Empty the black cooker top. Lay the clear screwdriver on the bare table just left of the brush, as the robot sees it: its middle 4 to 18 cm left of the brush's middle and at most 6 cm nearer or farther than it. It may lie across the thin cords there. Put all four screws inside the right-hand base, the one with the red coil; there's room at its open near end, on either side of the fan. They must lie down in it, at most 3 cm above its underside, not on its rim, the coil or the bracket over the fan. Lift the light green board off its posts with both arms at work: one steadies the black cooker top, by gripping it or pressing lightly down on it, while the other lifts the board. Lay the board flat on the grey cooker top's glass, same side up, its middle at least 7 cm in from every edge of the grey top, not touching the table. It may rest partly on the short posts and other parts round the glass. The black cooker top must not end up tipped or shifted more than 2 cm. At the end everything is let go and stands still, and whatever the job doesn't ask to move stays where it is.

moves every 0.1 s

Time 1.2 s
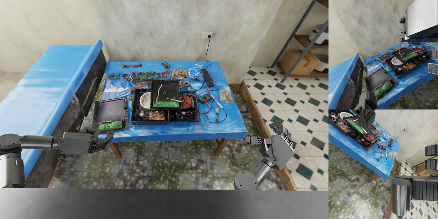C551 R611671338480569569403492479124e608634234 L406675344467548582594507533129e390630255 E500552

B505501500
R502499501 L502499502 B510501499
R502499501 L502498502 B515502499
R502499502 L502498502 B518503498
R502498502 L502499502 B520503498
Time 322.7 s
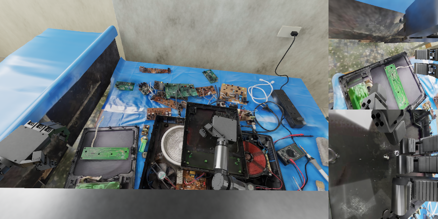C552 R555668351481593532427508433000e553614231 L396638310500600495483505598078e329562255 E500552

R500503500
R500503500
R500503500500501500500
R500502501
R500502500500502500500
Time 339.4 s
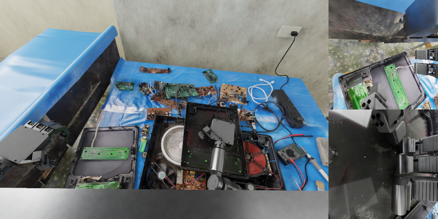C552 R556674351483593533424509436000e553614236 L396638310500600495483505598078e329562255 E500552

R499502500
R499503500
R500503500
R500503500
R500503500
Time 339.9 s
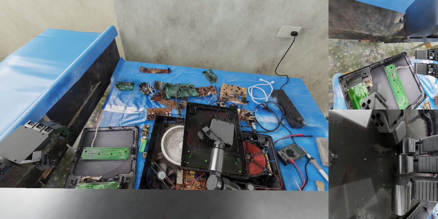C552 R555674351483593534424509436000e552614237 L396638310500600495483505598078e329562255 E500552

R500502500
R500503499
R500502499e497497503
Re496497503
hold
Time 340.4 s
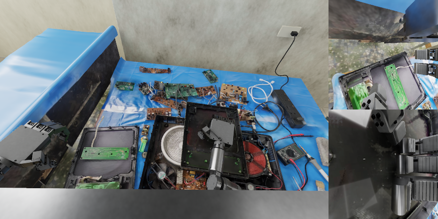C552 R555674352483592534424509436000e552613238 L396638310500600495483505598078e329562255 E500552

hold
hold
hold
R500500500
R500498500
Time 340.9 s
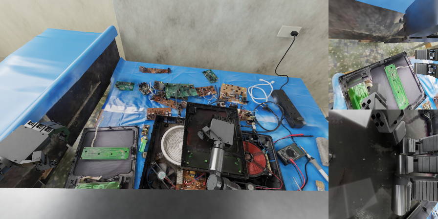C552 R555674351483593534424509436000e552613238 L396638310500600495483505598078e329562255 E500552

R500498500
R500498500
R500497500
R500497500
R500496500
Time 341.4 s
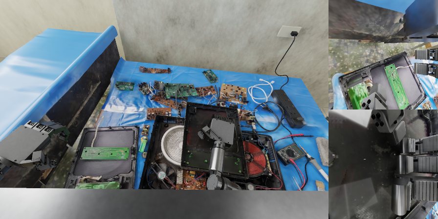C552 R555673351483593533424509436000e552614236 L396638310500600495483505598078e329562255 E500552

R500496500
R500495500
R500495500
R500497500
hold
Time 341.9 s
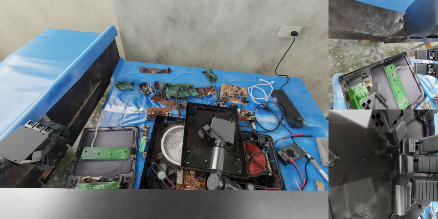C552 R555671351483593533424509436000e552614234 L396638310500600495483505598078e329562255 E500552

hold
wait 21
R500492499
R500483499
R500481498e500476501
R501478498e500472501
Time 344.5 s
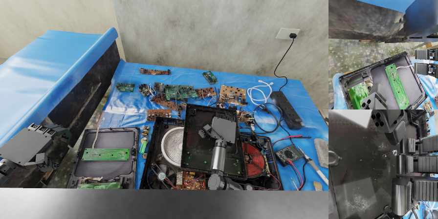C552 R557668352482593533424509435000e555614233 L397641310500600495482505598078e332564257 E500552

R504485493500498500500
R505492489500494501500 L501503499
R506498487499492500500 L500507500
R507499486499493499500e505499481 L500507500
R506499488499494499500e501496486 L500505500
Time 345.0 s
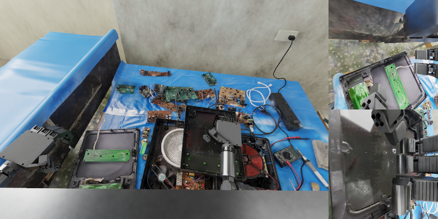C552 R560666346478592531431508428000e559614224 L398643310500600495483505598078e333565258 E500552

R506500489499494499500 L500503500
R506500488499494500500
R507501486499493499500
R507501486499493499500
R507501487499493500500e519504486
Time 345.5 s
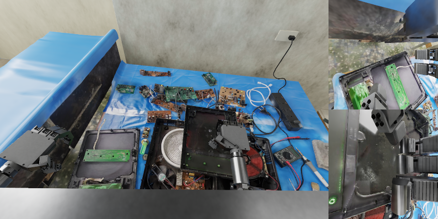C552 R563666340474593527440507420000e568618216 L398644310500600495483505598078e333565259 E500552

R506500489500494500500e514501489
R507501489500494498500
R507501488499494499500
R507500487499494499500
R507500487500493500500
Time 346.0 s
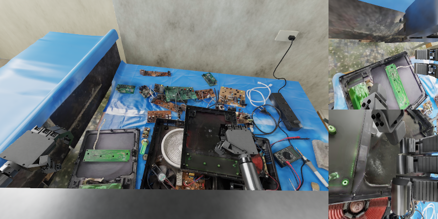C552 R566666334472593524450507414000e578620209 L398644310500600495483505598078e333566259 E500552

R507501487500493500500
R506501489499494499500e520499492
R506500489499494499500e519498492
R508501488500494499500
R507501487500493500500
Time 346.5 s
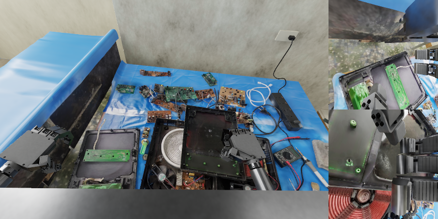C552 R569667328469593520460506409000e592621204 L398644310500600495483505598078e333566259 E500552

R507500487500493500500
R507500487500493499500
R506500489499494499500
R506500489499497500500
R507500488500498500500e504493491
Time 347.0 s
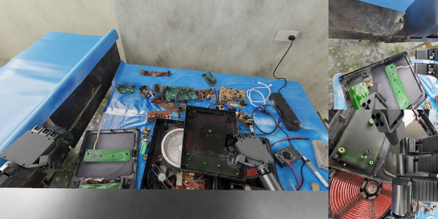C552 R573667321467593516469505405000e604620201 L398644310500600495483505598078e333566259 E500552

R507500487
R508500488
R507500488500499500500
R507500487
R505500490
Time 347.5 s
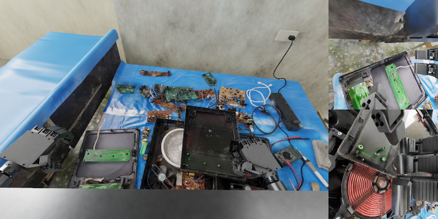C552 R576667315467593515470505405000e605617196 L398644310500600495483505598078e333566259 E500552

R505500491
R506500489
R507500488
R507500488
R507500487
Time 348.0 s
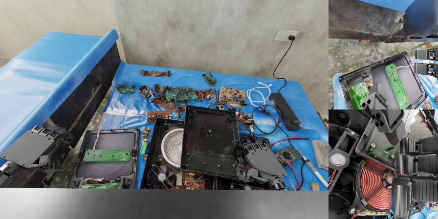C552 R580667309467593515470505405000e606614192 L398644310500600495483505598078e333566259 E500552

R507500487
R506500490
R506500490
R506500489
R507500488
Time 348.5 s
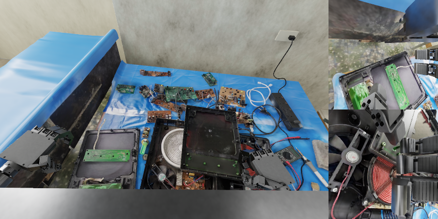C552 R583667304467593516470506405000e606612188 L398644310500600495483505598078e333566259 E500552

R507500487
R507500487e494492494
R507500488e493493494
R506500490
R506500490
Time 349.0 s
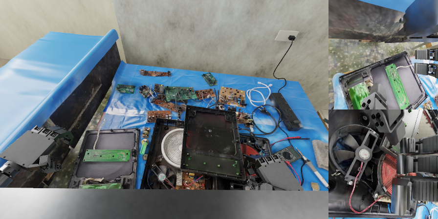C552 R587667297468593516471506405000e605608184 L398644310500600495483505598078e333566259 E500552

R507500488
R507500487
R507500488
R507500488
R507500488e493494496
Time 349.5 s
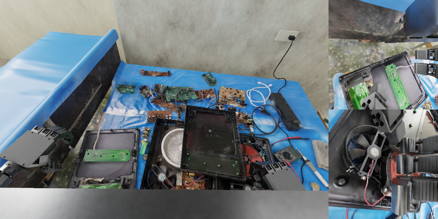C552 R590667291467593516470506405000e605605181 L398644310500600495483505598078e333566259 E500552

R505500490e491495498
R506500490
R507500488
R507500487
R507500488
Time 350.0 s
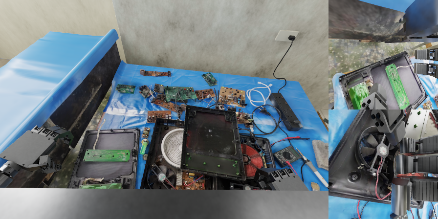C552 R594668285467593516470506405000e603603179 L398644310500600495483505598078e333566259 E500552

R507500488e493496499
R507500487e491496499
R506500490
R506501490
R506502489
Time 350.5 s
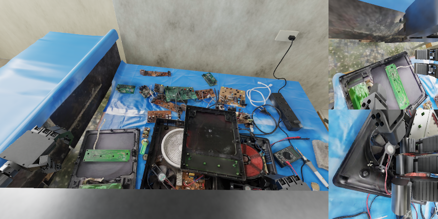C552 R597668279467593516470506405000e601601178 L398644310500600495483505598078e333566259 E500552

R507503488
R507502488e492499502
R507502488e490500503
R507503488
R505502491
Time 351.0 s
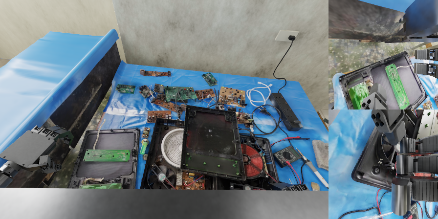C552 R600670273467593515470505405000e599600178 L398644310500600495483505598078e333566259 E500552

R504505493499499500500
R504509494498499499500
R504511494497500499500e495503505
R503510494e493503506
R502510496498500499500
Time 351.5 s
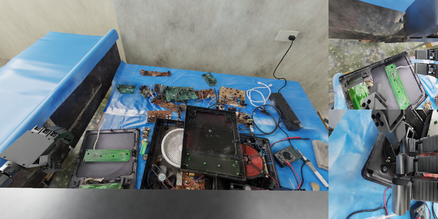C552 R602674270468594512471503404000e599602179 L398644310500600495483505598078e333566259 E500552

R501509499
R500508500498500500500
R500507500
R500507499499500499500
R500506500e495503506
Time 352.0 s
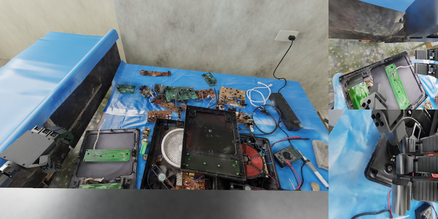C552 R603679269469595509471500404000e599603180 L398644310500600495483505598078e333566259 E500552

R500505500499500500500e495503505
R500504500
R500504500
R500504500499500500500
R500504500
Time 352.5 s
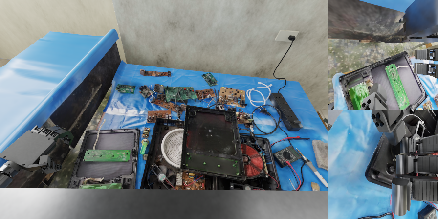C552 R602681269469595508471499404000e598605182 L398644310500600495483505598078e333566259 E500552

R500503500
R500503500499500500500
R500503500
R500502500
R500502500
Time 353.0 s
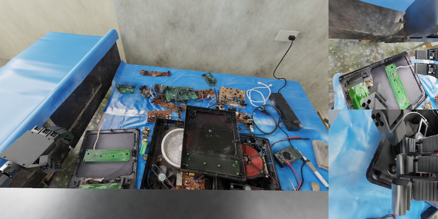C552 R602683269469595507471498404000e598605182 L398644310500600495483505598078e333566259 E500552

R500502500
R500502500499500499500
R500502500
R500502500
R500502500
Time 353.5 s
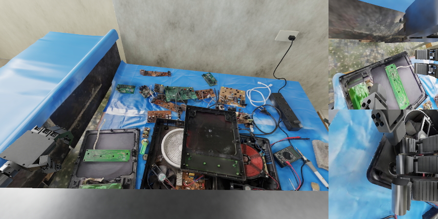C552 R603684269470595506471497404000e598606183 L398644310500600495483505598078e333566259 E500552

R500502500
R500502500
R500502499499500500500
hold
hold
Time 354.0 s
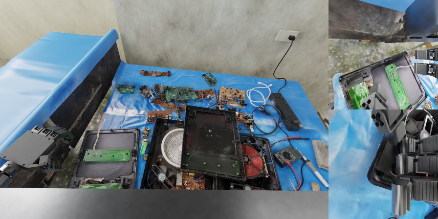C552 R602685269470595506471496404000e598606183 L398644310500600495483505598078e333566259 E500552

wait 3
R500501500
R500502500
R500501501
R500502501
R500502500
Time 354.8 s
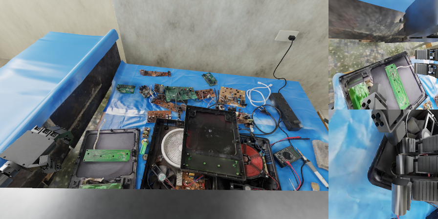C552 R602686269470595505471496404000e599607184 L398644310500600495483505598078e333566259 E500552

R500502500
R500502500
R500502500
R500500500
R500500500
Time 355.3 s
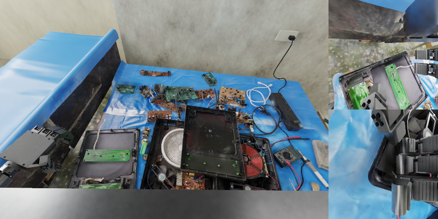C552 R602687269470595506471496404000e599607184 L398644310500600495483505598078e333566259 E500552

hold
hold
R500499500500500500507
R500497500
R500497500
R500496500
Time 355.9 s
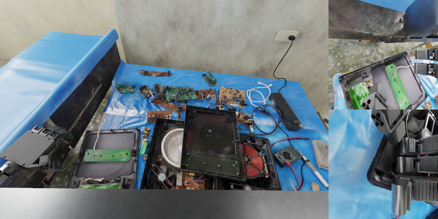C552 R603686269470595506471497404000e599607184 L398644310500600495483505598078e333566259 E500552

R500498500
hold
hold
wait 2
R500496500500500500514
R500492500500500500509
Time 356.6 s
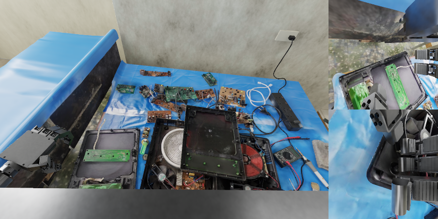C552 R603685269470595506471497404008e599606183 L398644310500600495483505598078e333566259 E500552

R499487502
R499482503
R499480504
R499481504
R499489502
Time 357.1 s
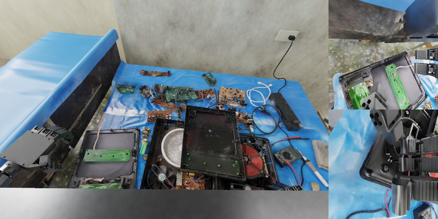C552 R602676271470595506471497404007e597602179 L398644310500600495483505598078e333566259 E500552

R500497500
hold
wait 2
R503489500
R505480500
R508477500500500500540
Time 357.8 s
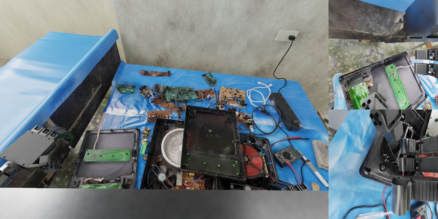C552 R603671271469595506471496404018e597599177 L398644310500600495483505598078e333566259 E500552

R510478500500500500540
R517481500500500500540e500495498
R523483499500500499525e502499500
R519488500500500499511
R513492499
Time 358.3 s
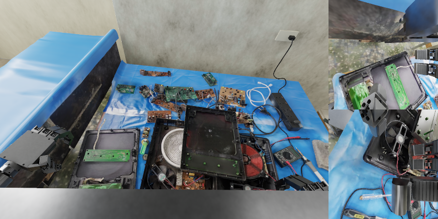C552 R612662271470595506471496404068e599597175 L398644310500600495483505598078e333566259 E500552

R510495499
R509495500e496505504
R507496500e493506506
R507497500
R505497500
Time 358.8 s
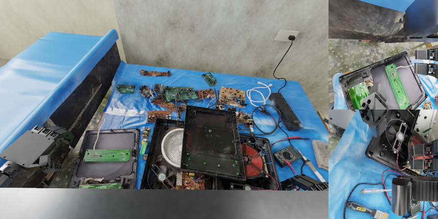C552 R616660270470595505471496404068e600598176 L398644310500600495483505598078e333566259 E500552

R505497500
R505497500e496505504
R505497500e494506505
R504498500
R504498500
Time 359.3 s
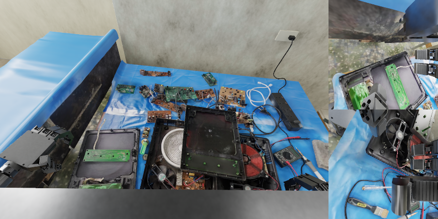C552 R619659270470595505471496404068e599599178 L398644310500600495483505598078e333566259 E500552

R503498500
R503498500
R503498500e495505505
R503498500e494506506
R502498500
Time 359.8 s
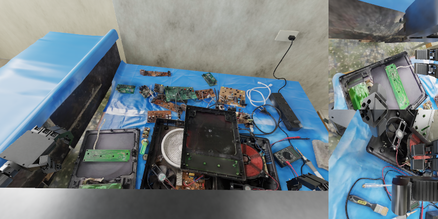C552 R620658270470595505471496404068e599600179 L398644310500600495483505598078e333566259 E500552

R502498500
R502499500
R502499500
R502498500
R502498500e496504504
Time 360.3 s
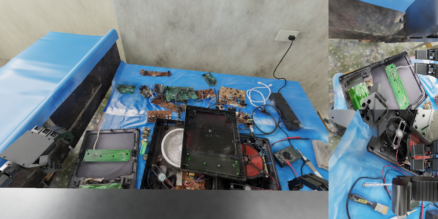C552 R621658270470595505471496404068e599601179 L398644310500600495483505598078e333566259 E500552

R502499500e496505505
R502499500
R502498500
R502498500
hold
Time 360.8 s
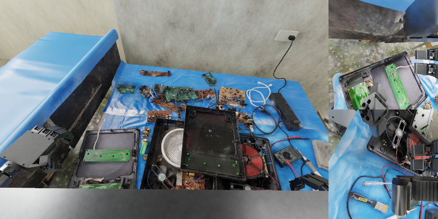C552 R622657270470595505471496404068e598602180 L398644310500600495483505598078e333566259 E500552

hold
hold
hold
hold
hold
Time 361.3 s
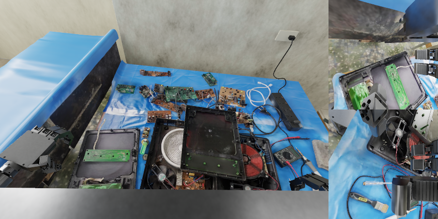C552 R622657270470595505471496404068e598602180 L398644310500600495483505598078e333566259 E500552

hold
hold
hold
hold
hold
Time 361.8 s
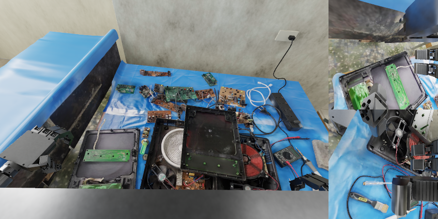C552 R622657270470595505471496404068e598602180 L398644310500600495483505598078e333566259 E500552

hold
hold
hold
hold
hold
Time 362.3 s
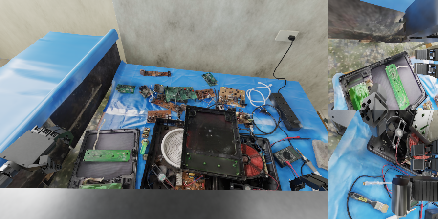C552 R622657270470595505471496404068e598602180 L398644310500600495483505598078e333566259 E500552

done
